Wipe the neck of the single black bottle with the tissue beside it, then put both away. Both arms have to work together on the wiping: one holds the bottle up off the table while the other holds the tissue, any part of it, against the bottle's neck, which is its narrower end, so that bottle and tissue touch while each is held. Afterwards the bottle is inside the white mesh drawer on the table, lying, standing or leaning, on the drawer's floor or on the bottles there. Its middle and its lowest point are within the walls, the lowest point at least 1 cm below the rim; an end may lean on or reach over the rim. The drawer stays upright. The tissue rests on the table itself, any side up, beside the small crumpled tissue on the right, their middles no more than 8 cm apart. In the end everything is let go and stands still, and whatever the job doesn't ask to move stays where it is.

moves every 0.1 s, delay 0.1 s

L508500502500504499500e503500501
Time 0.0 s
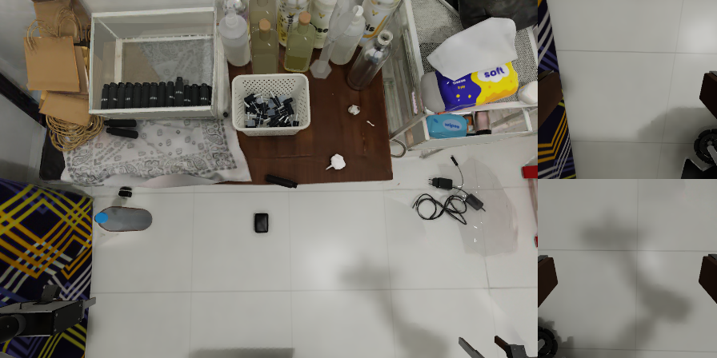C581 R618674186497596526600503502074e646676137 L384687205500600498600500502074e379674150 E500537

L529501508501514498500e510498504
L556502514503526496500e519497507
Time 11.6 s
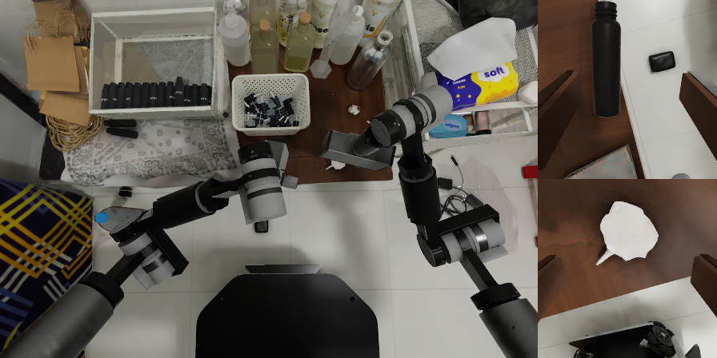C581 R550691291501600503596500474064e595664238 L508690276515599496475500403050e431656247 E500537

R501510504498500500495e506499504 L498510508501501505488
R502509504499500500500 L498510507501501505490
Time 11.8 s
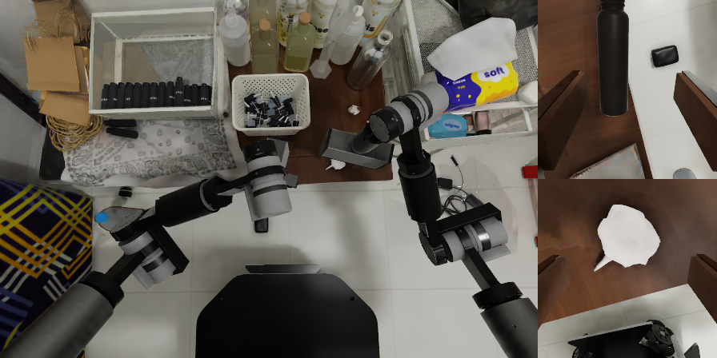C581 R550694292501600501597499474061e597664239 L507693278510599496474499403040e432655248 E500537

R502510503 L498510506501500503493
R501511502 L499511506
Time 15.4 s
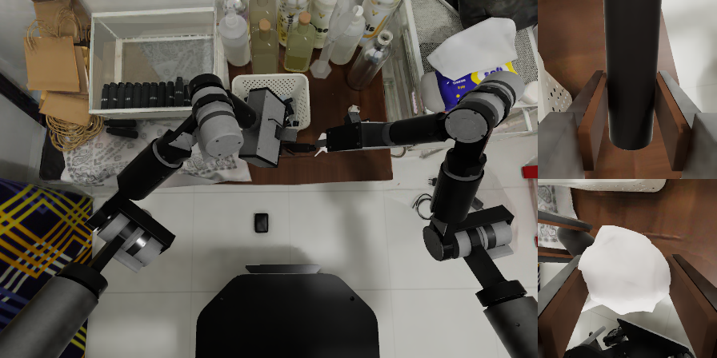C581 R533659296451586515587547517037e597661241 L517671297553585492485500401022e422648255 E500537

R499487500e504493507 L504481501e493483510
R500490500e505493507 L505482499e491481512
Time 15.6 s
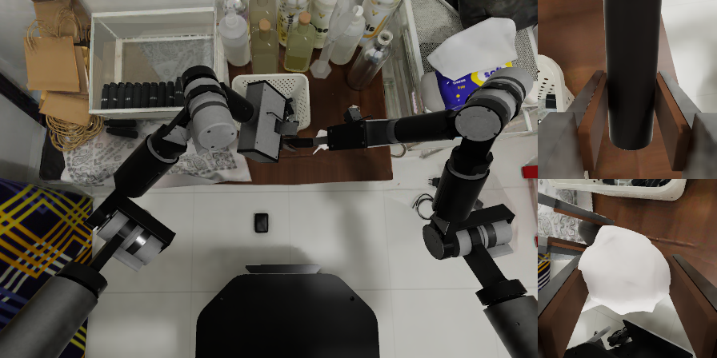C581 R531655296448584516585549520037e597660242 L518667298555583491485500401022e422646256 E500537

R501491501 L502485500
R500492500 L503487500
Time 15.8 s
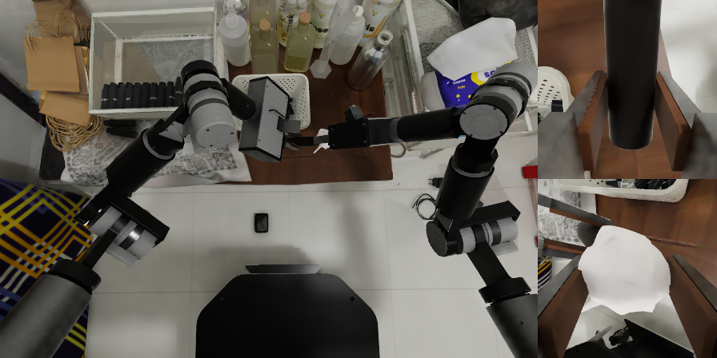C581 R531653296448584516585549520037e598658244 L519663297555583492485500401022e420642258 E500537

R500493500 L503489499
R500496500 L502493499e494491505
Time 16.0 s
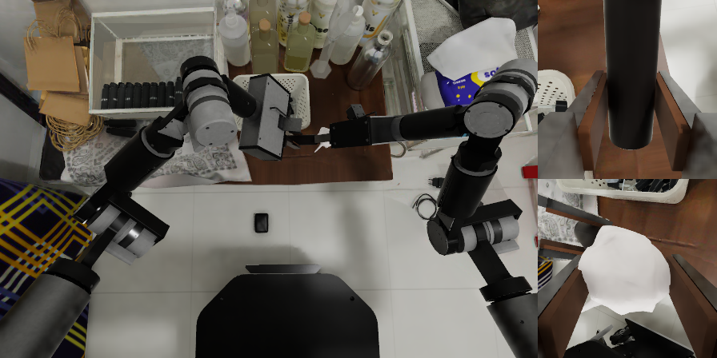C581 R531651296448584516585549520037e598657245 L519661297555583492485500401022e420640259 E500537

L501497500e492494504
hold
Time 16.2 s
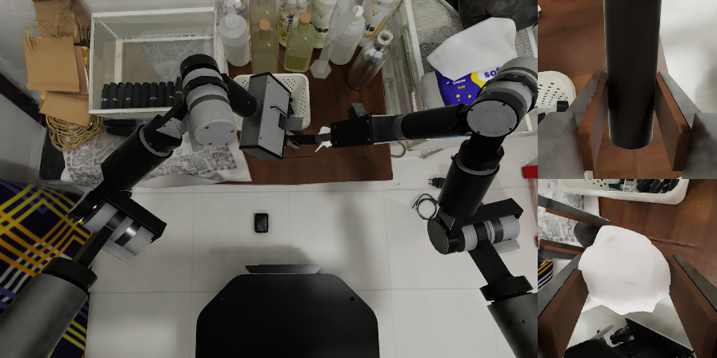C581 R532650296448584516585549520037e598656245 L519660297555583492486500401022e420639260 E500537

hold
hold
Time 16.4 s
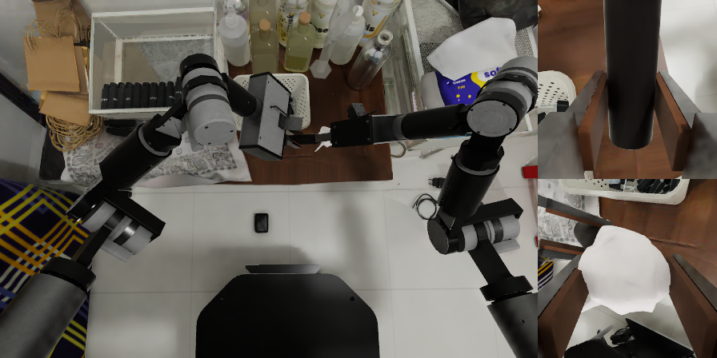C581 R532650296448584516585549520037e597656245 L519660297555583492486500401022e419638260 E500537

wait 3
R499501500494509502490
R499501500488518504490
R499500499488518504490
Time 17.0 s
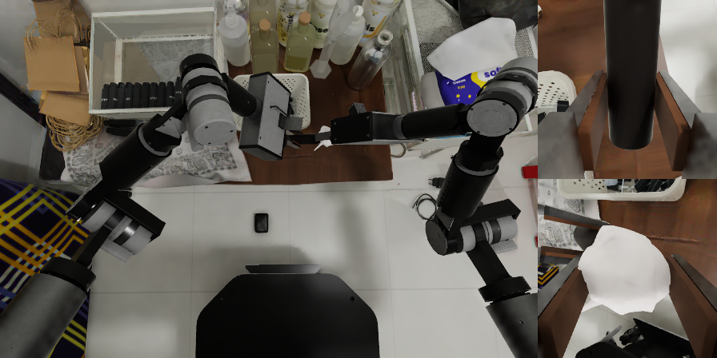C581 R532650296448584516585552508037e596657244 L519660297555583492486500401022e419638260 E500537

R499500499489516503490 Le492494504
R500500499501498499490 Le491493504
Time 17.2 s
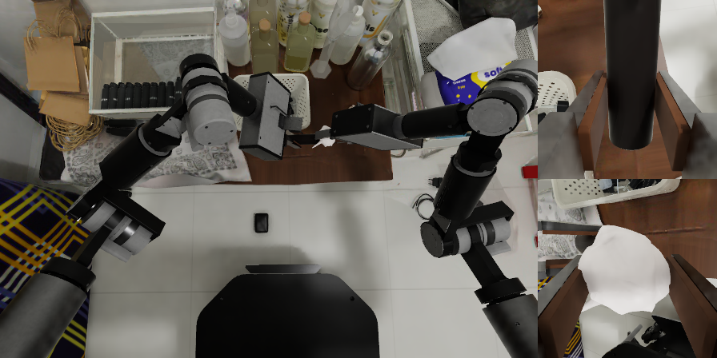C581 R532650296448584515583554488037e594657243 L519660297555583492485500401022e418637260 E500537

R499500499513480496490
R500501500517473495490e521498509
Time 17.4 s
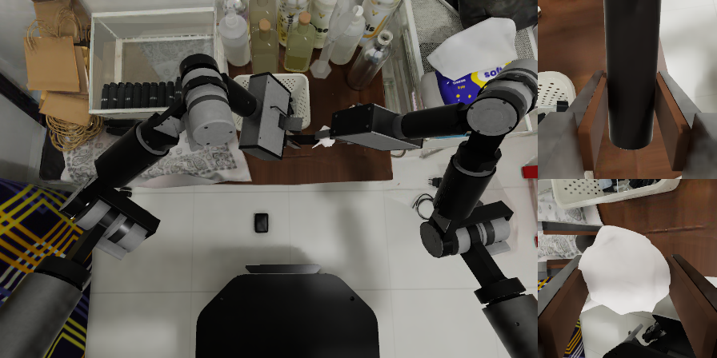C581 R531650296448584516585552506037e596656244 L519660297555583492485500401022e417636261 E500537

R501501500518471494490e522497510
R501501500516475495490 L502499500
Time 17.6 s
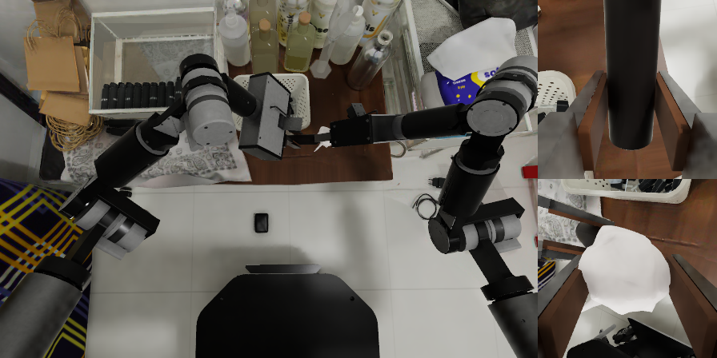C581 R531650296448584516584548526037e599656246 L519660297555583492485500401022e417636261 E500537

R500501500513479496490 L501499500e494495503
R500501500501499499490 L501498499e493495503
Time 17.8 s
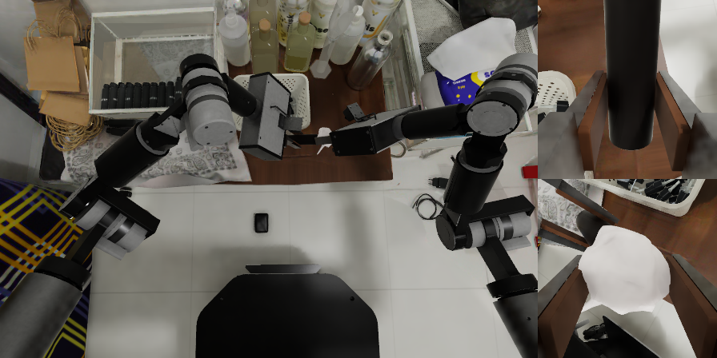C581 R531650296448584516579541546037e602656247 L519660297555583492485500401022e417636261 E500537

R500501500489518503490
R500501500486521504490
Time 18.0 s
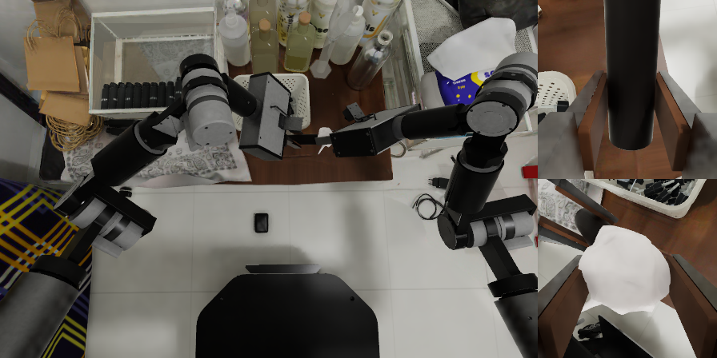C581 R532650296448584516582544535037e601656247 L519660297555583492485500401022e416635262 E500537

R500501500486521504490
R501496498492512503490
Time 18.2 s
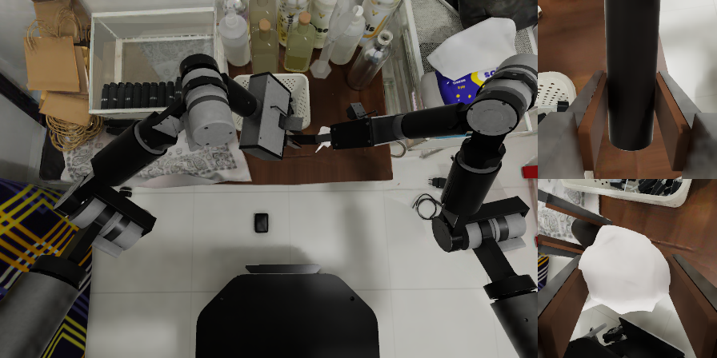C581 R532650296448584516585549521037e599656246 L519660297555583492485500401022e416635262 E500537

R503493498
R504494499
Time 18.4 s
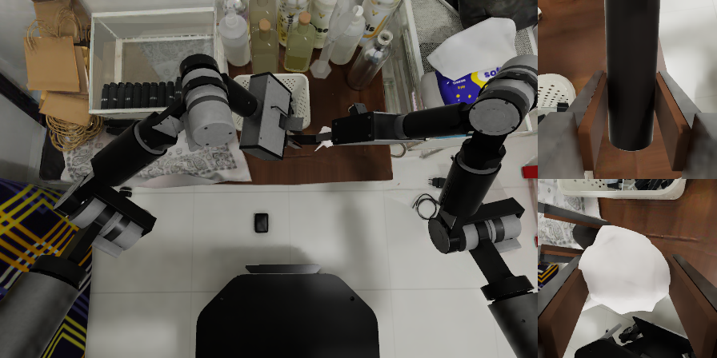C581 R532649295448584515585551514037e598656245 L519659297555583492485500401022e416635262 E500537

R509485497 L486489499
R515476496 L471479498
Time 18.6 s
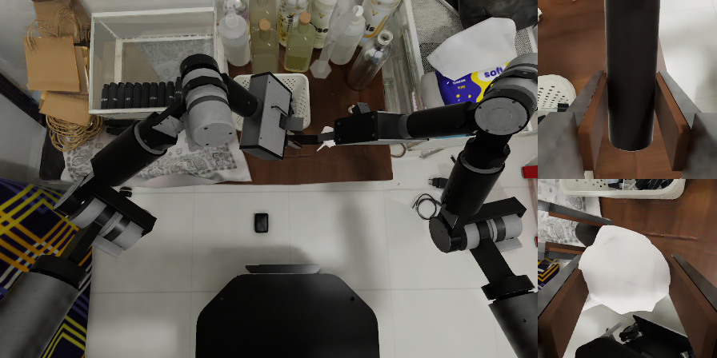C581 R533647295448584515585551514037e598655246 L518658297555583491485500401022e415635262 E500537

R509485499 L482487500
R502496500 L496497501
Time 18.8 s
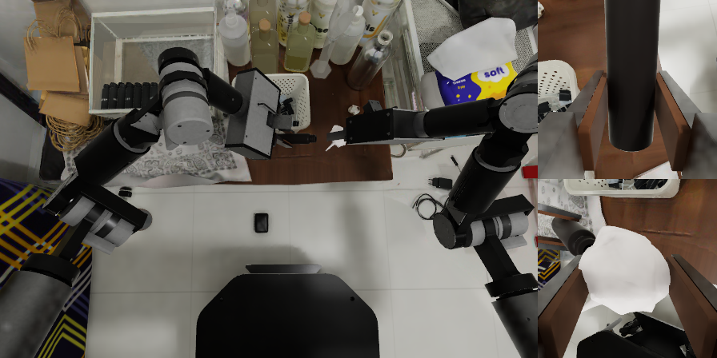C581 R536643294448584515585551514037e599653248 L513654297555583491485500401022e411634263 E500537

L500500500
hold
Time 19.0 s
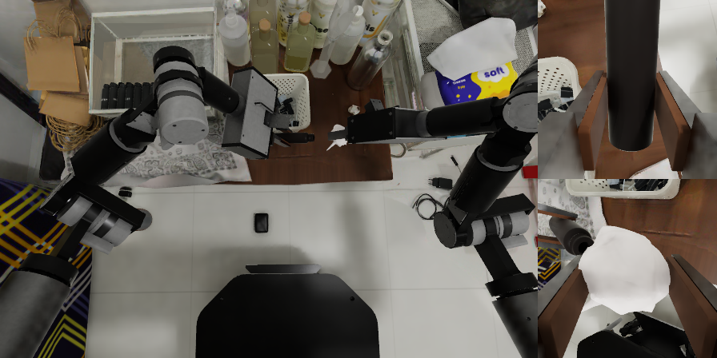C581 R536642294448584515585551514037e599652248 L512654297555583492485500401022e410634263 E500537

hold
R503510507502500497490e505503499
R512536522507499490490e517512497
R526565537512497482490e530522493
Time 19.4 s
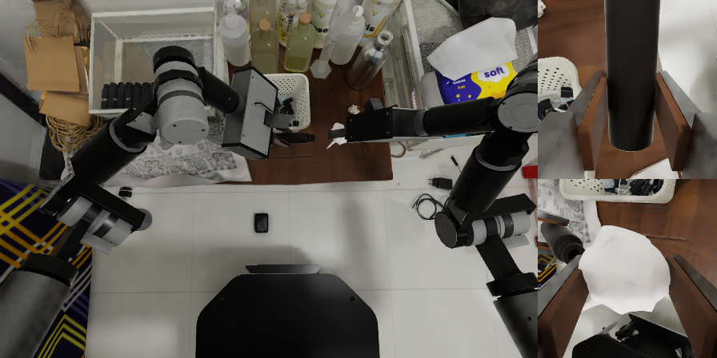C581 R538646297451585518587547516037e601654248 L512654297555583492485500401022e410634263 E500537

R541584542514495476490e539527489
R550589538512492474490e541527487
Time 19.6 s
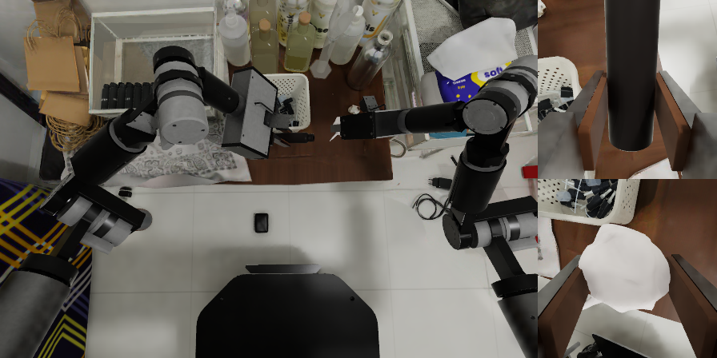C581 R544662306464590526593530523037e608658246 L512654297555583492485500401022e410634263 E500537

R549578528509492477490e536522487
R534549514505494485490e524514490
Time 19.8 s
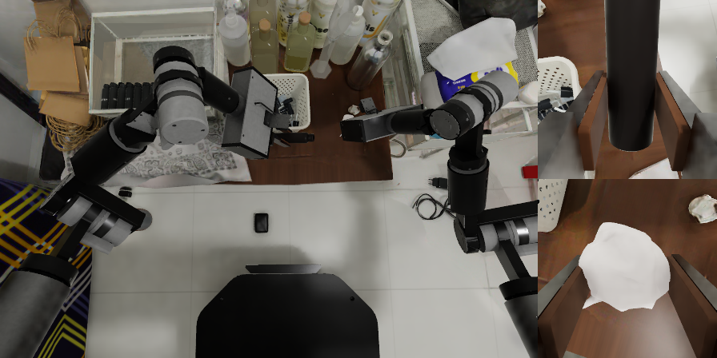C581 R555680314480592533595510530037e616664244 L512654297555583492485500401022e410634263 E500537

R513519503501498494490e509505496
R502503500
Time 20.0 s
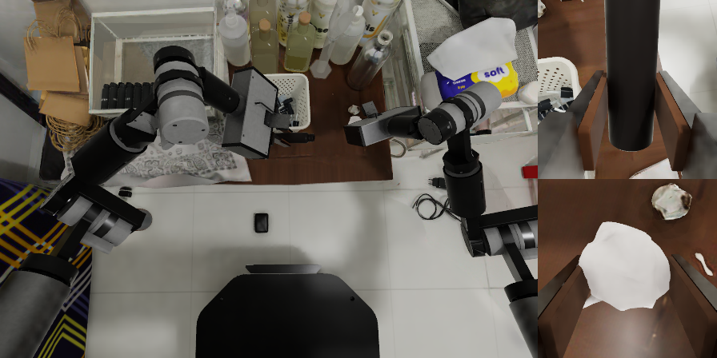C581 R561689316487593535594501533037e621666242 L513654297555583492485500401022e411634263 E500537

hold
hold
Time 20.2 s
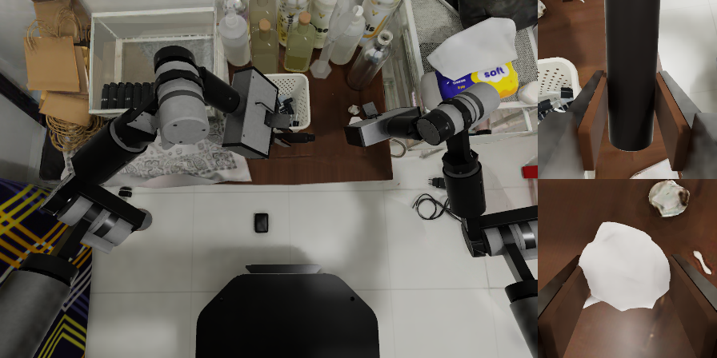C581 R561689316487593535594500533037e621666242 L513654297555583492485500401022e411634263 E500537

hold
L497501506501499500490e499501500
L489504522503496501490e497503499
L477508540506492503490e496504499
